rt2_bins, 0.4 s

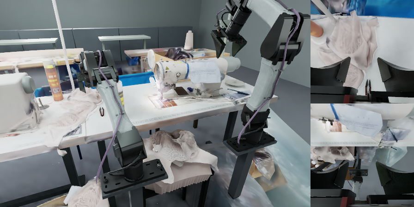R 278 -289 313, 48 0 -88, 0 -100 0, 87. L 637 336 82, 77 0 -64, 2 -100 3, 86. Camera -394 322 480, 83 -31 -46, -35 -94 0

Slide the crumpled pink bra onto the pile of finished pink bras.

0 128 128 128 128 128 128 0 145 142 126 128 112 128 1
